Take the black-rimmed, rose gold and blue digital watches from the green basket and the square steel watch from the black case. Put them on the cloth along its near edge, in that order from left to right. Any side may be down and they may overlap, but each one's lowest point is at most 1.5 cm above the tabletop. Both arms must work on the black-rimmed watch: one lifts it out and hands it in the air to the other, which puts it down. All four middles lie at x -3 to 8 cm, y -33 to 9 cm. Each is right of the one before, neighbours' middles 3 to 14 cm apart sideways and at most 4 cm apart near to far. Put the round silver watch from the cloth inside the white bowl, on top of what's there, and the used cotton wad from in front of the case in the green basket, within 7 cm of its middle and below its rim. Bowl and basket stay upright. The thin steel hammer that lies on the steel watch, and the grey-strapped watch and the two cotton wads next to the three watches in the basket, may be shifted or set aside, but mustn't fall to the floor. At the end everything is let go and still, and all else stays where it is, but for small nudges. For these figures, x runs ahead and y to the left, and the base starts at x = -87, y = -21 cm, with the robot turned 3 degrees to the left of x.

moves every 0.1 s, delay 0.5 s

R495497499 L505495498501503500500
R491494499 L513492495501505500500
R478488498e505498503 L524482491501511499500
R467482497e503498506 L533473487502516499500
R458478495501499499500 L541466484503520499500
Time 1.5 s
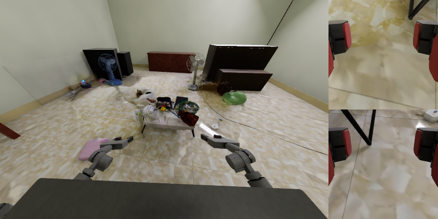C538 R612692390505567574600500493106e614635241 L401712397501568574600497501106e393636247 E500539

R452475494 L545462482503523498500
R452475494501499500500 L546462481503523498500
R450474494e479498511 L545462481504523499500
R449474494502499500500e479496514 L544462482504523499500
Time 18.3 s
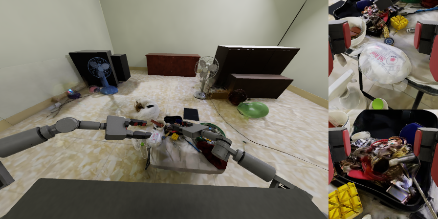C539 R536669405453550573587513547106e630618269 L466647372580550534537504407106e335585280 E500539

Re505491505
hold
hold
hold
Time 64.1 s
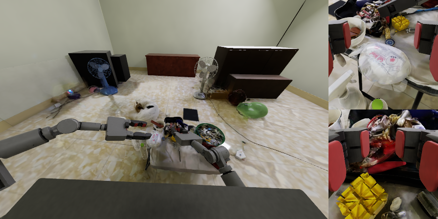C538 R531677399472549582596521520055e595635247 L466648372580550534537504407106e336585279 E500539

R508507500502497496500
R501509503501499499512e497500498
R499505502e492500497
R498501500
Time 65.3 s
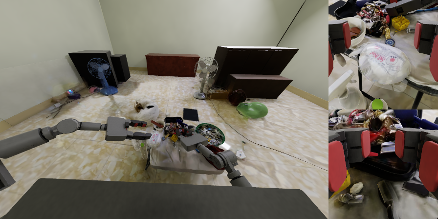C538 R541680397473547584595500530058e605635243 L466648372580550534537504407106e336585279 E500539

R500499500500500500512
hold
hold
R500500500500500500513
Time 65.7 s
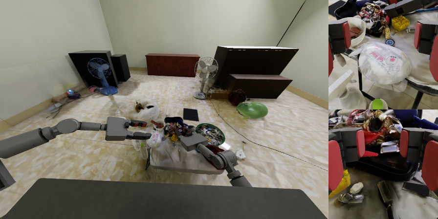C538 R541680397473547584595500530057e605635243 L466648372580550534537504407106e336585279 E500539

hold
hold
R500499500500500500518
hold
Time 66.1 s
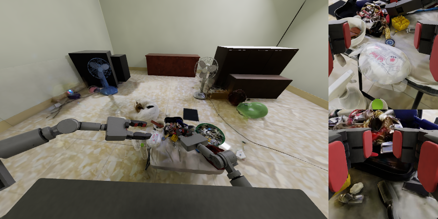C538 R541680397473547584595500530055e605635243 L466648372580550534537504407106e336585279 E500539

hold
R500500500500500500514
hold
R500499500500500500509
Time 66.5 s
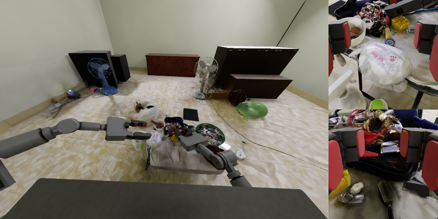C538 R541680397473547584595500530062e605635243 L466648372580550534537504407106e336585279 E500539

hold
hold
R500500500500500500514
hold
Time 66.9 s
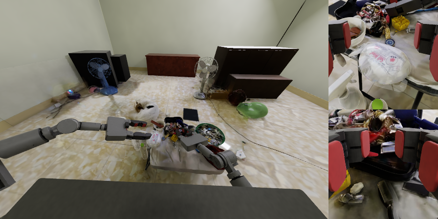C538 R541680397473547584595500530056e605635243 L466648372580550534537504407106e336585279 E500539

hold
R500499500500500500516
hold
hold
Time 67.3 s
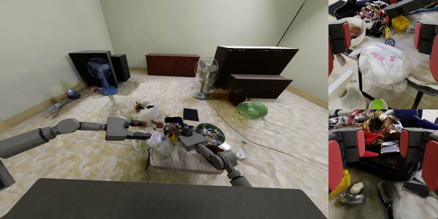C538 R541680397473547584595500530066e605635243 L466648372580550534537504407106e336585279 E500539

R500499500500500500516
hold
hold
R500500500500500500514
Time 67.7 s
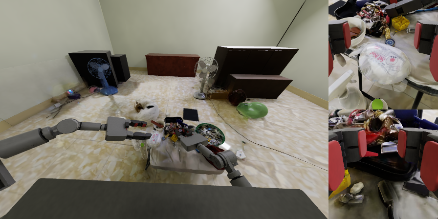C538 R541680397473547584595500530054e605635243 L466648372580550534537504407106e336585279 E500539

hold
R500499500500500500507
R500499501500500500508
hold
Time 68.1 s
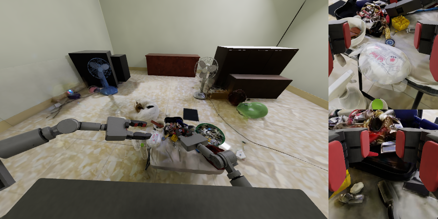C538 R541680397473547584595500530059e605635243 L466648372580550534537504407106e336585279 E500539

R500500500500500500513
hold
hold
R500499500500500500517
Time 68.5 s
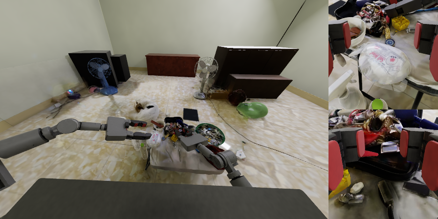C538 R541680397473547584595500530056e605635243 L466648372580550534537504407106e336585279 E500539

hold
R500500500500500500505
R500500500500500500516
hold
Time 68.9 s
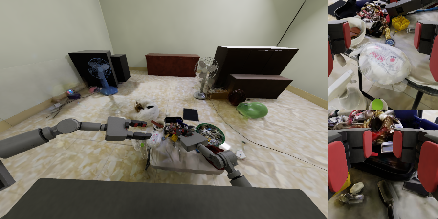C538 R541680397473547584595500530055e605635243 L466648372580550534537504407106e336585279 E500539

R500499500500500500508
R500499500500500500508
hold
R500500500500500500512
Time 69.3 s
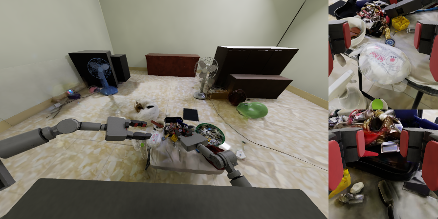C538 R541680397473547584595500530059e605635243 L466648372580550534537504407106e336585279 E500539

hold
hold
R500499500500500500512
hold
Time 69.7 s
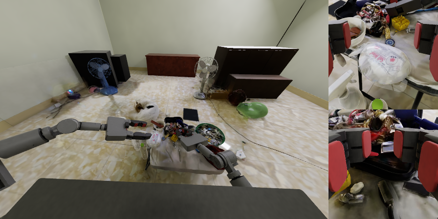C538 R541680397473547584595500530056e605635243 L466648372580550534537504407106e336585279 E500539

R500500500500500500505
R500500500500500500516
hold
R500499500500500500505
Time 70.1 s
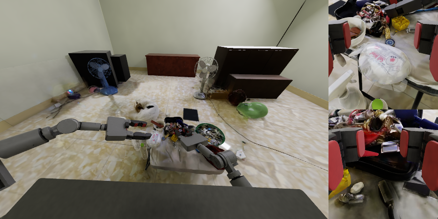C538 R541680397473547584595500530064e605635243 L466648372580550534537504407106e336585279 E500539

R500500500500500500511
hold
R500499500500500500508
R500499500500500500507
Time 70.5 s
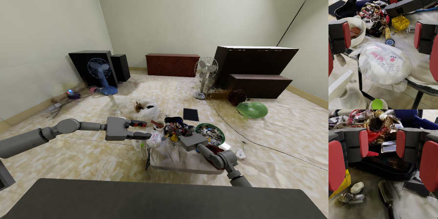C538 R541680397473547584595500530054e605635243 L466648372580550534537504407106e336585279 E500539

hold
R500500500500500500512
R500500500500500500506
hold
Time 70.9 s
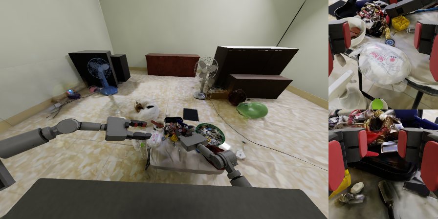C538 R541680397473547584595500530063e605635243 L466648372580550534537504407106e336585279 E500539

R500500500500500500512
hold
hold
R500499500500500500516
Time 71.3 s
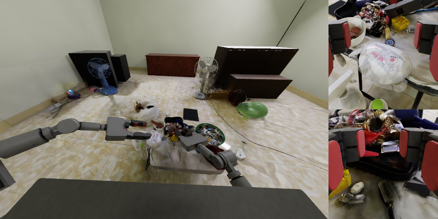C538 R541680397473547584595500530054e605635243 L466648372580550534537504407106e336585279 E500539

hold
hold
R500499500500500500514
hold
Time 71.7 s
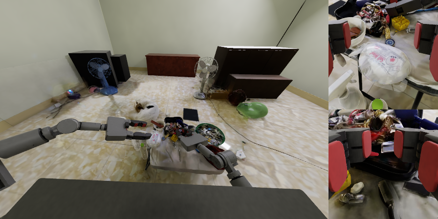C538 R541680397473547584595500530056e605635243 L466648372580550534537504407106e336585279 E500539

R500500500500500500509
R500500500500500500508
hold
R500499500500500500512
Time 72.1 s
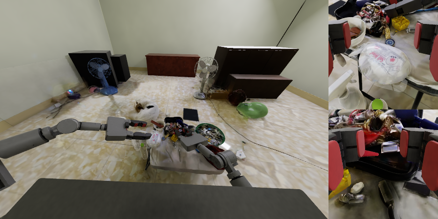C538 R541680397473547584595500530059e605635243 L466648372580550534537504407106e336585279 E500539

R500499500500500500505
hold
R500500500500500500512
hold
